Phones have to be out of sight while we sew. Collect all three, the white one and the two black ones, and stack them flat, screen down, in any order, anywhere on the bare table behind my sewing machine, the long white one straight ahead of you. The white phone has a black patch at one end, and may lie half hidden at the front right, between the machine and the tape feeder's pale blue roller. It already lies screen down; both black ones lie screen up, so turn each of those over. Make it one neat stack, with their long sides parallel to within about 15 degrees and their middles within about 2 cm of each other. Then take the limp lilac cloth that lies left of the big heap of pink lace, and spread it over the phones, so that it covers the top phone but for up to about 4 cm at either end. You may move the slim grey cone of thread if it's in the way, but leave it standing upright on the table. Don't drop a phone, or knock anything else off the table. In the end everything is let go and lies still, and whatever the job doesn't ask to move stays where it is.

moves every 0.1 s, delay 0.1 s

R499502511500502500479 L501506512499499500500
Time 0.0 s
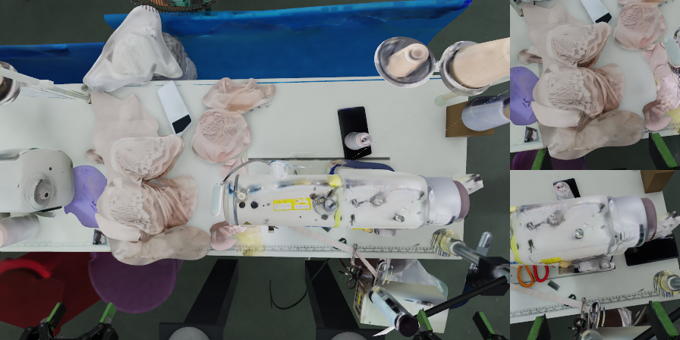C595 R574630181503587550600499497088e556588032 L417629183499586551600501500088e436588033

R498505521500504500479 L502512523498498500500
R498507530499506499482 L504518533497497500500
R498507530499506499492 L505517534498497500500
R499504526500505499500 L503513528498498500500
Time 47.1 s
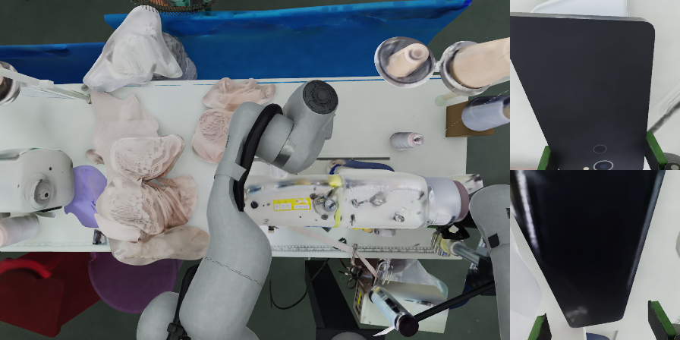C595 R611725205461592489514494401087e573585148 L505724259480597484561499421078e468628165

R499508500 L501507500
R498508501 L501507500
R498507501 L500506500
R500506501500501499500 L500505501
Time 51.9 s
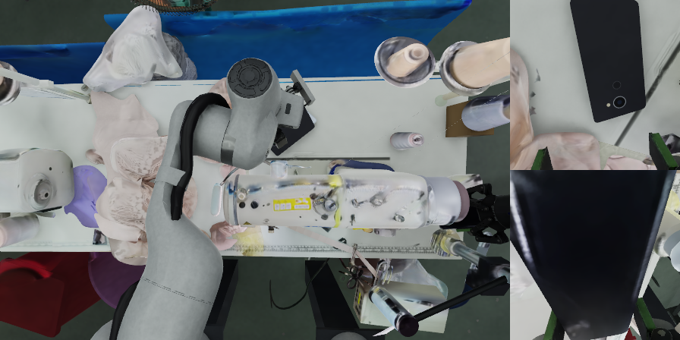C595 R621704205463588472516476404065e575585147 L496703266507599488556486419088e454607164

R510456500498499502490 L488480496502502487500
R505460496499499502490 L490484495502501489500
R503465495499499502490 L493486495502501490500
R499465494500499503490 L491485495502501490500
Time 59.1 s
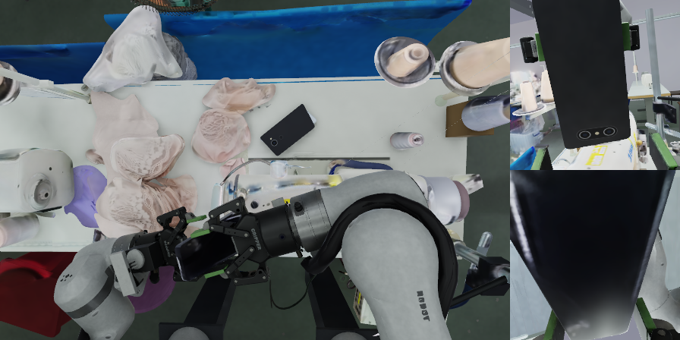C595 R468624205406514468532499405065e552566120 L473646206594475524525500403088e420567120

R501497501 L499498503
R500497501 L499498503
R500497500 L499499502
R500497500
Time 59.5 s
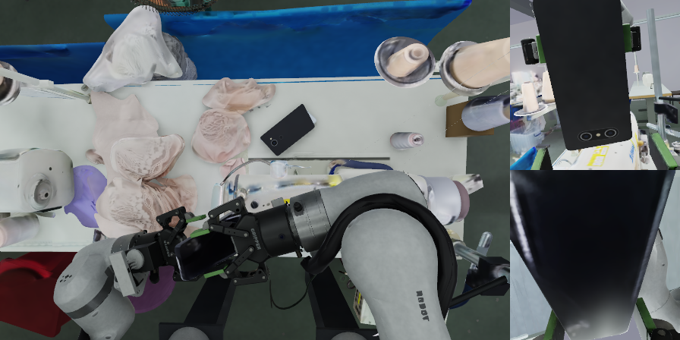C595 R468624206406514468532499405065e552566120 L473645206594475525525500403088e420567120

R500498500
hold
hold
hold
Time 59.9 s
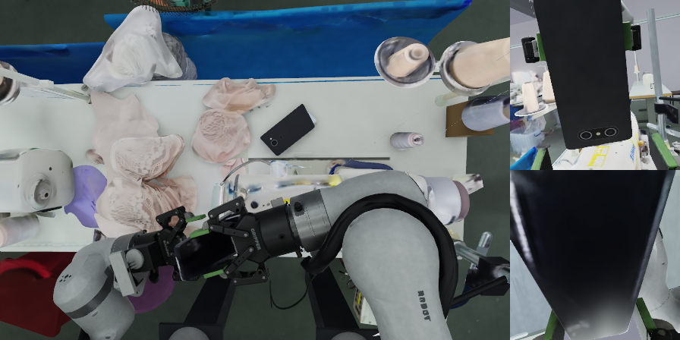C595 R468623206406513468532500405065e552566120 L473645207594475525526500403088e421567120

hold
L509494503
L518487506501500499500
L522486505
L517490504
L509494502
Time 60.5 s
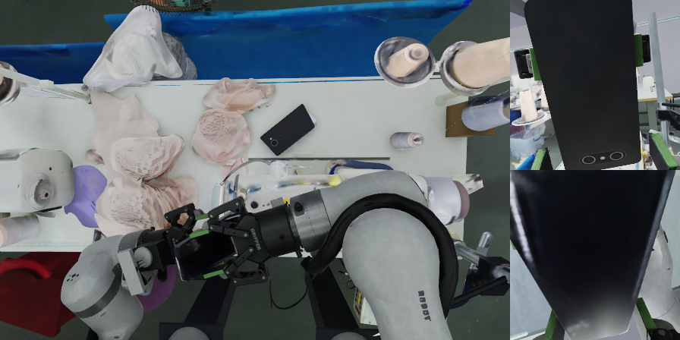C595 R468623206406513468532500405065e552566120 L479641209593474524525501403088e424566119

L508495501
L505498500
L502499500
hold
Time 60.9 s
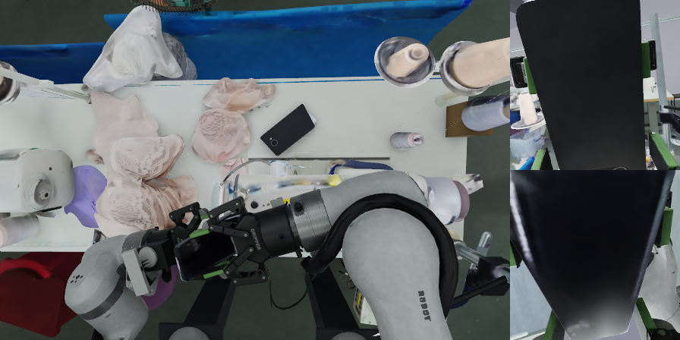C595 R468623206406513468532500405065e552566120 L482639210593474524525500403088e425565118

hold
L500500499500500500460
L500500499500500500460
L500500499500500500460
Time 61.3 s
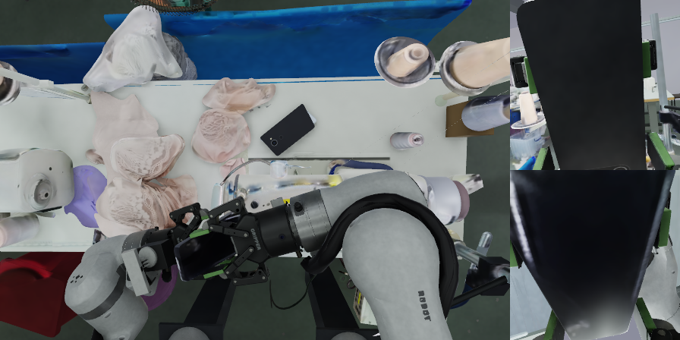C595 R468623206406513468532500405065e552566120 L482639210593474524525500403080e425565118

L500500500500500500460
L500500500500500500460
L500500500500500500460
hold
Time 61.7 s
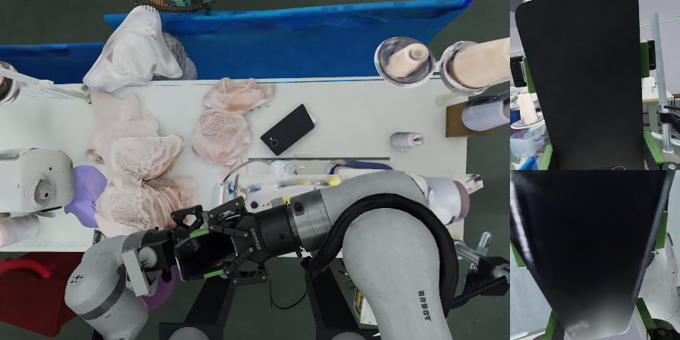C595 R468623206406513468532500405065e552566120 L482639209593474524525500403076e425565118

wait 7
R500500500500500501524
R500500500500500501524
R500500500500500500524
R501501501500501499515
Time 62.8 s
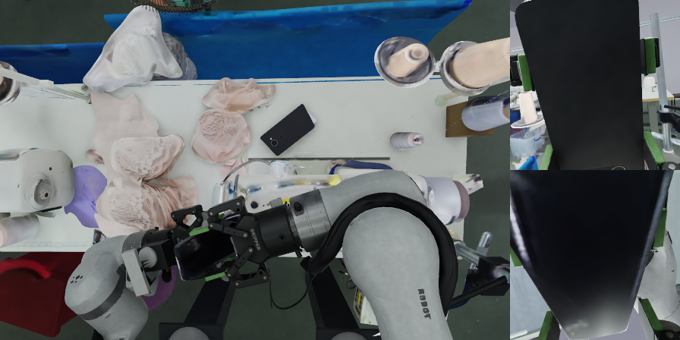C595 R468623206406512468532499405078e552566120 L482640209593474525526500403076e425565118

R501501500500501500506
hold
hold
hold
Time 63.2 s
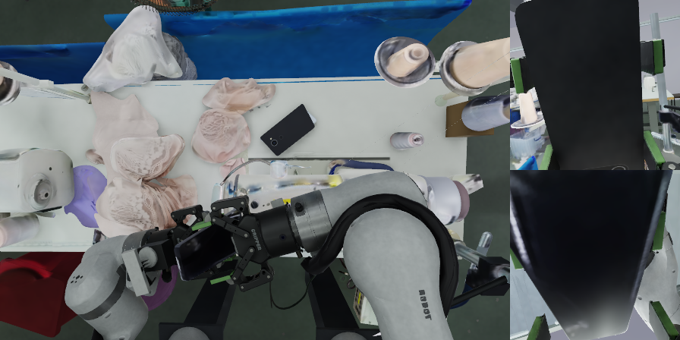C595 R468623205406512469531499405088e552566120 L482639209593474524525500403076e425565118

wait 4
L490507502499500502490
L480514505498501504490
L479518517495503510490
L487517528492504514490
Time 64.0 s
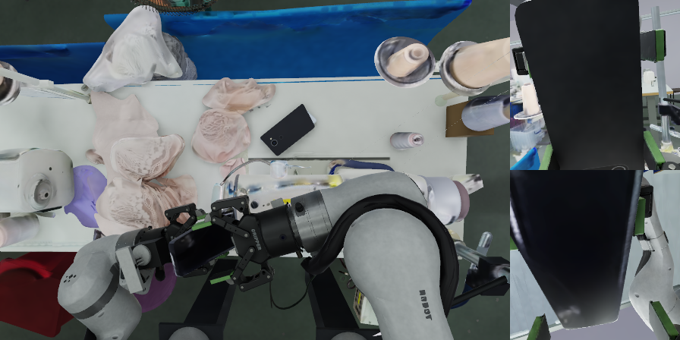C595 R468623206406512469531499405088e552566120 L477643211595479525525499403076e424566118

L497509523495503510490
R506495502 L500507520495502510490
R513491504 L497514524492502513490
R521488504 L499512535491503517490
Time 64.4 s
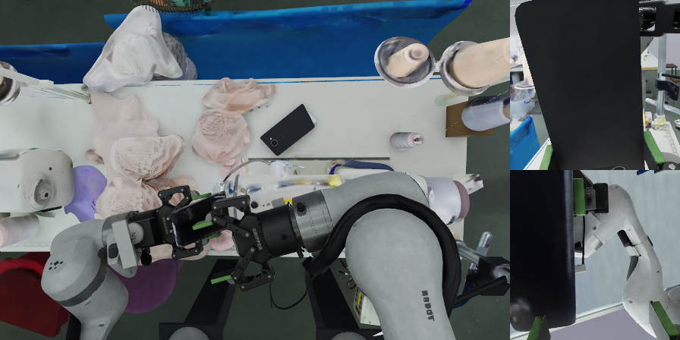C595 R469622206406512469531500405088e553566119 L474648220597497522522494403076e422567121

R524489503501499499500 L503510534491503516490
R528490504502498498500 L503516531491502516490
R531491504502498497500 L503515531491502517490
R534492504502498497500 L506514531491502517490
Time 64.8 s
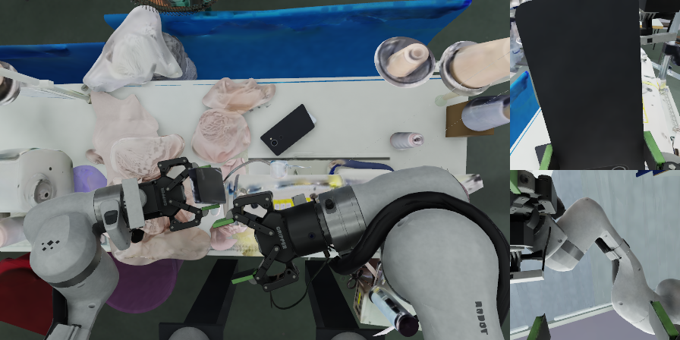C595 R480617208406514469531501405088e555566119 L474653234596523518522486403076e423568125

R534494504503498498500 L507516531492502517490
R535495503504498497500 L509517529492501516490
R535498503503498497500 L509518528492500516490
R535499503503497497500 L511520525492500517490
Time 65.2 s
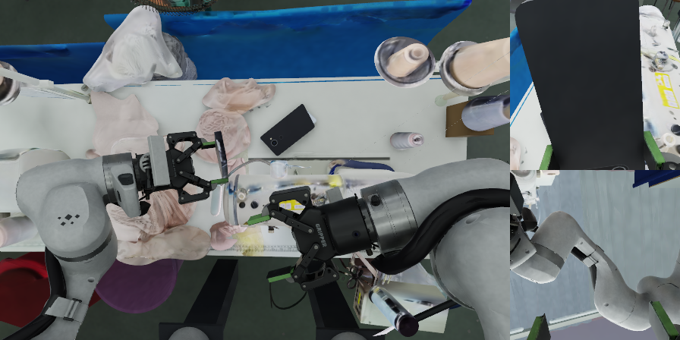C595 R494615210407518469533505406088e558566119 L477659246587547512524479405076e423571132

R535500503504497497500 L512520524492500518490
R536502503504497496500 L513521524493500518490
R536503501504497496500 L512522524493499517490
R535505501504497496500 L513524521493499517490
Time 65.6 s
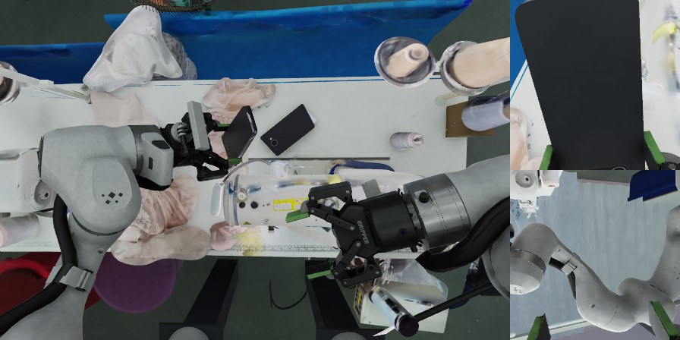C595 R509614212409524468535509407088e560566121 L483667255573568505530475408076e427576140

R535506502504497496500 L513524520494499518490
R535506501504497495500 L514524518494498518490
R536506501504497495500 L514524517494498518490
R535508500505497496500 L513526514495498518490
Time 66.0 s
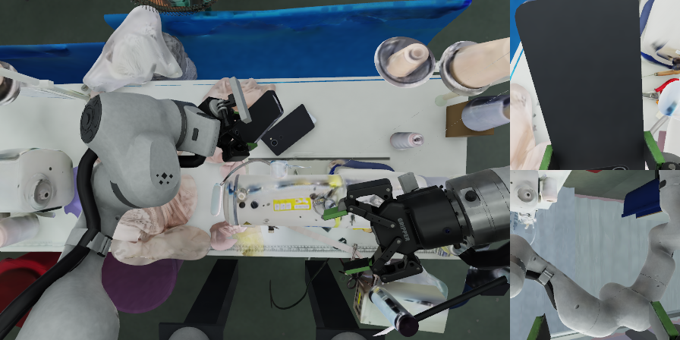C595 R523617213411532467539513409088e562568124 L489677262554584499539474412076e433584150

R535509500504497496500 L514526513495498519490
R535509500504497495500 L514526509495498519490
R535508501504496495500 L514527508495498519490
R535508500504496496500 L513527506497497518490
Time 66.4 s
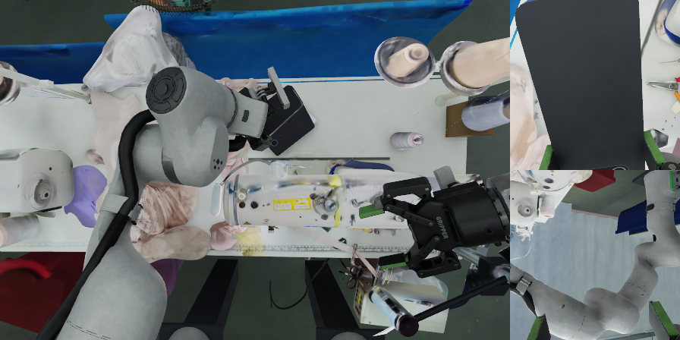C595 R537620213414539466543517411088e565569127 L495688265530595493548479415076e443594158

R536510500504497496500 L514528504497497518490
R535510500504497495500 L514528499497497518490
R534508499504497495500 L513529497497497519490
R527506500503497496500 L511528494498498517490
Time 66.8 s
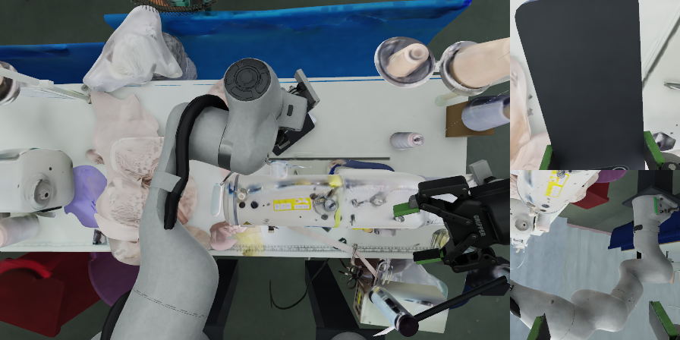C595 R552623214418546466547520414088e567571131 L500700264505599488556487418076e455606163

R521506500502498498500 L509523493499499513490
R515504499501498498500 L505517494500499510490
R511503499 L502511497500499507490
R509502499501498498500 L503510497499499505490
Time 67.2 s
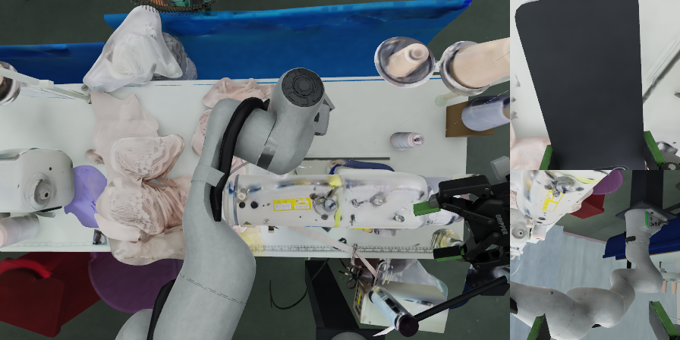C595 R559625214420550466549522416088e569573133 L504709261488598486560496420076e464616164

R508503500 L502511498500500504490
R507503500 L500510499500500503490
R506502499 L502507499501500503490
R506501499500499499500 L501506499
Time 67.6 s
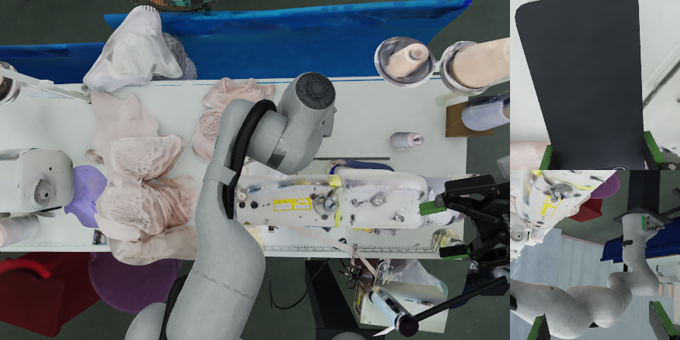C595 R562626214421551466550522416088e570573134 L505713260483597484561498421076e466620164

R506501499 L501508498500500503490
R506502499 L501508499
R505502499500499499500 L501507500500501502490
R503501500 L501503501
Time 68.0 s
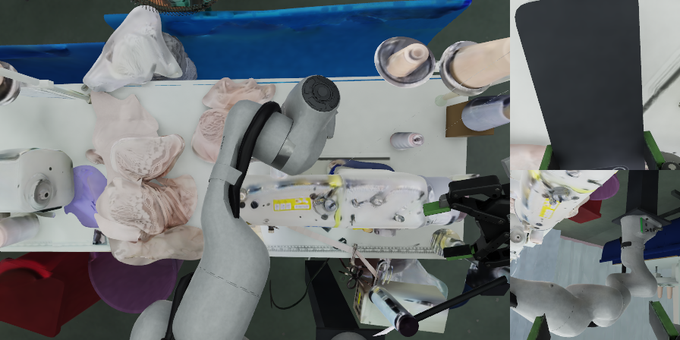C595 R564626214421552466551522417088e570574134 L505716259481597484561499421076e467622164

hold
hold
R501501499
R501501499
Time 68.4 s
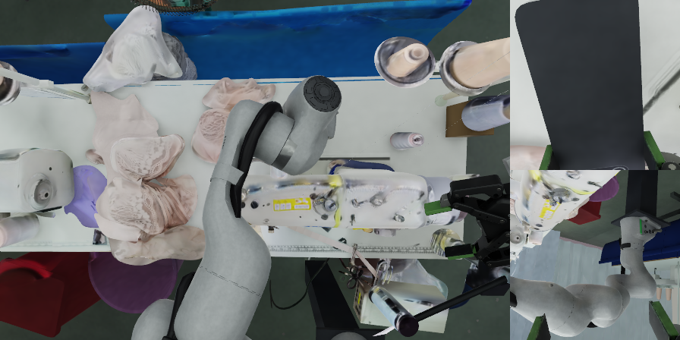C595 R564626214422553466551522417088e570574134 L505716259480597484561499421076e468623164

hold
hold
hold
hold
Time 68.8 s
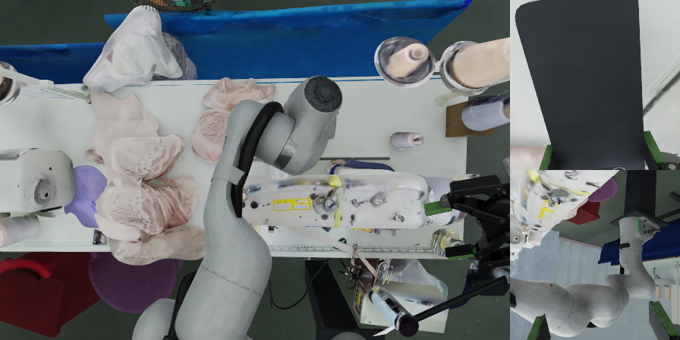C595 R564627214422553466551522417088e570574135 L505716259480597484561500420076e468623164

hold
L500506500
L500512500
L500514500
L500507500
L500503500
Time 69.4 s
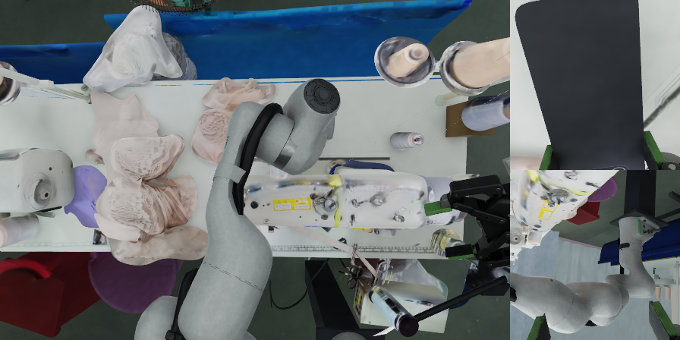C595 R564627214422553466551522417088e570574135 L505720259480597484560500420076e468625165

L500504500
L500508500
L501507500
L501505500
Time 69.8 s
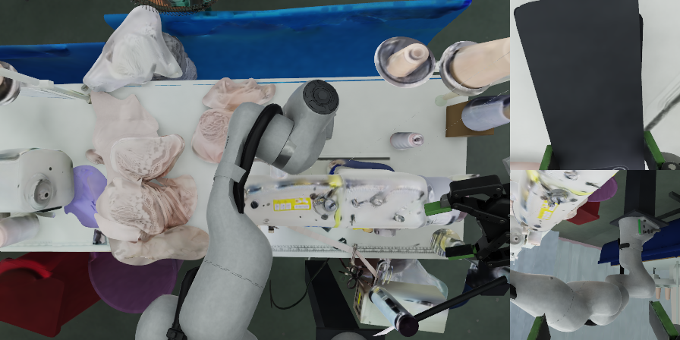C595 R564627214422553466551522417088e570574135 L505723259480597484560500420076e468626165

L501505500
L501504500
L501503500
hold
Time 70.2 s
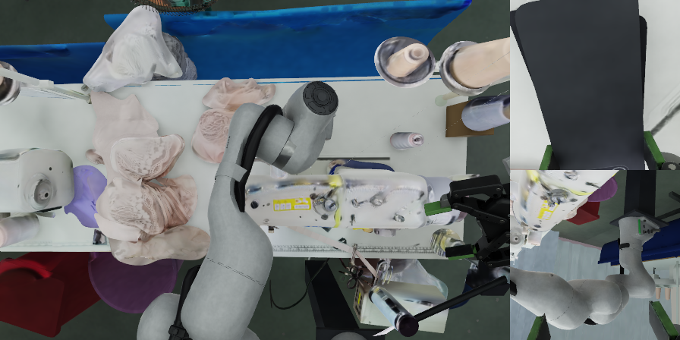C595 R564627214422553466551522417088e570574135 L505724259479597484560500420076e468627165

hold
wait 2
L500499500500499501514
L500499500500499501508
L500500500500500500508
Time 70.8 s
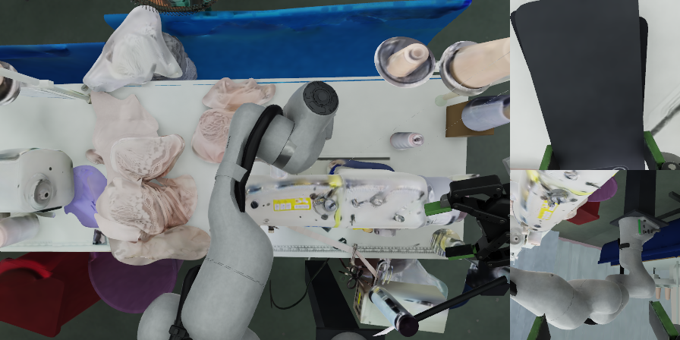C595 R564627214422553466551522417088e570574135 L505724259479597484561500421079e468627165

hold
hold
hold
hold
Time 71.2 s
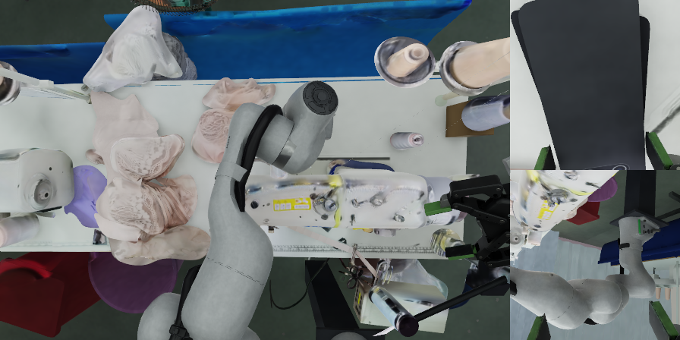C595 R564627214422553466551522417088e570574135 L505724259479597484561500421083e468627165

hold
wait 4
L500487500
L500473500
L487471504499501499500
